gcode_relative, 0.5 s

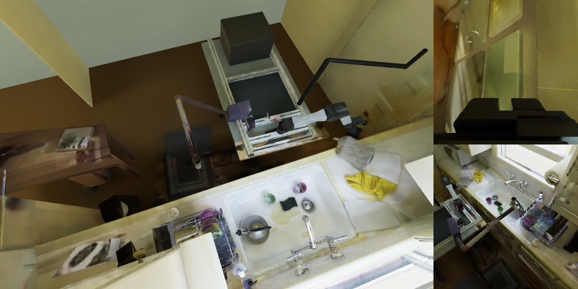R 219 553 -106, 63 48 -61, 68 3 73, 0. Camera 452 -618 1313, -36 12 -93, 31 95 0

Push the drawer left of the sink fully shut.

G91 G1 X-37.6 Y2.4 Z34.3 A2.5 B-0.5 C0.0 S40.1
